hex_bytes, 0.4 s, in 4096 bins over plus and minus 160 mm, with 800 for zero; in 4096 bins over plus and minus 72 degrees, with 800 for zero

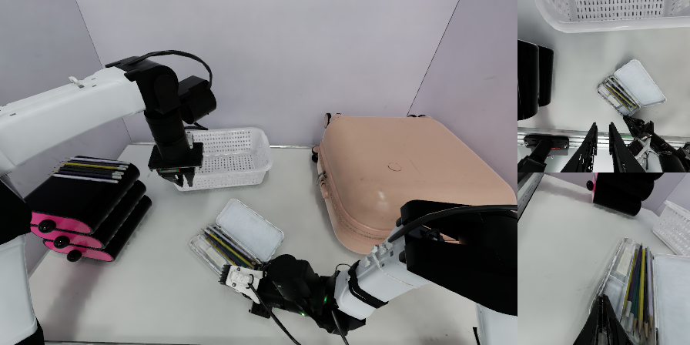R -41 575 259, -79 47 38, 26 -31 92, 0. L -160 383 402, 1 99 12, 100 -2 9, 14. Camera 601, 1 66 75, 100 -2 0

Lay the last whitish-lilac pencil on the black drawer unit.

800800800800800800FFF7608AEC458837A53FFDBE
